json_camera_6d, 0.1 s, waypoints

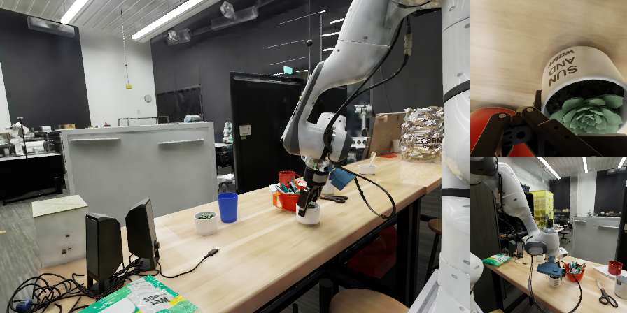R 249 194 829, -15 94 30, -64 14 -76, 79. Camera 351, -5 -99 -13
{"arm": {"position": [0.249, 0.194, 0.829], "rotation": [0.753, 0.301, -0.585, -0.641, 0.136, -0.755], "gripper": 0.079}}

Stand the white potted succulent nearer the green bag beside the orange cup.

{"arm": {"position": [0.250, 0.195, 0.826], "rotation": [0.762, 0.294, -0.577, -0.631, 0.134, -0.764], "gripper": 0.039}}
